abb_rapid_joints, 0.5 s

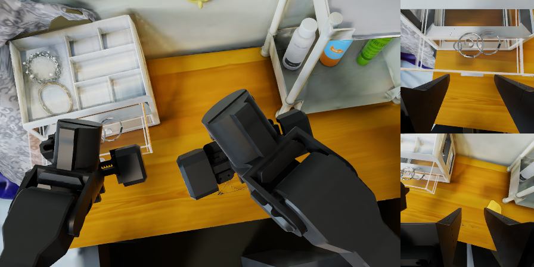R joints 32 75 72 -58 10 17, 285 -92 212, 51 10 -85, 21 -98 1, 34. L joints -20 81 56 -40 -11 -21, 314 148 111, 45 3 -89, 6 -100 0, 69. Camera 146 -14 754, 29 -5 -96, -19 -98 0
T_ROB_R: MoveAbsJ [31.6,75.2,72.4,-57.7,10.2,16.6], vmax, fine, tool0;
T_ROB_R: g_MoveTo 34.3;
T_ROB_L: MoveAbsJ [-20.1,80.8,55.7,-40.0,-10.7,-21.3], vmax, fine, tool0;
T_ROB_L: g_MoveTo 69.0;

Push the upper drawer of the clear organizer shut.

T_ROB_R: g_MoveTo 34.1;
T_ROB_L: MoveAbsJ [-17.8,86.5,60.5,-38.4,-9.8,-18.5], vmax, fine, tool0;
T_ROB_L: g_MoveTo 70.1;
